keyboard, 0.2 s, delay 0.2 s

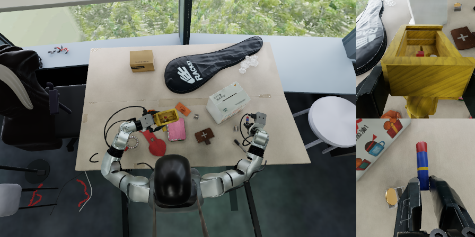R 363 984 313, -4 80 60, 96 21 -20, 12. L -85 879 306, 85 35 38, 32 23 -92, 62. Camera 1039, 0 94 33, 100 0 0

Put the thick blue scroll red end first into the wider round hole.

R> x12 L> x41
